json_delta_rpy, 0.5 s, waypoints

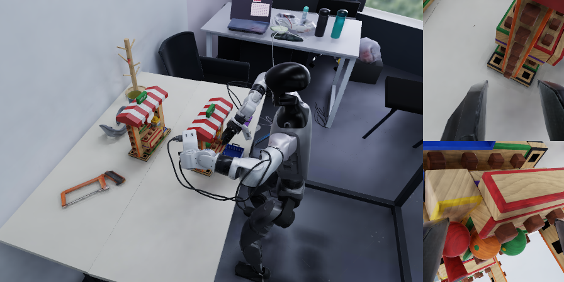R 249 -7 105, 45 51 -73, -26 86 44, 70. L 304 192 206, 26 -73 -64, -92 -39 6, 32. Camera 13 864 972, 23 -68 -70, -95 -31 0

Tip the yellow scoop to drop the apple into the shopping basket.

{"right": {"position": {"x": -16.4, "y": 2.2, "z": -21.8}, "rotation": {"roll": 0.0, "pitch": -0.1, "yaw": 0.3}}, "left": {"position": {"x": 0.0, "y": -0.1, "z": 0.0}, "rotation": {"roll": 0.0, "pitch": 0.0, "yaw": -0.1}}}
